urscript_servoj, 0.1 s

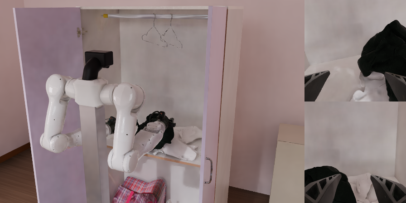R joints -109 -89 89 -115 4 5 4, 479 -175 306, 99 10 2, 10 -99 -6, 43. L joints 108 -86 -84 -101 8 -2 1, 478 156 202, 99 -11 -12, -13 -98 -17, 78. Camera -1102 -877 944, 85 44 -29, 46 -89 0
servoj([-1.8973, -1.5516, 1.5551, -2.0120, 0.0754, 0.0932, 0.0783]) # right
rq_move(114) # right
servoj([1.8810, -1.5032, -1.4665, -1.7569, 0.1392, -0.0264, 0.0231]) # left
rq_move(0) # left

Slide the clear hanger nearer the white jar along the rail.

servoj([-1.8248, -1.5222, 1.5853, -2.0813, 0.1245, 0.1579, 0.1268]) # right
rq_move(115) # right
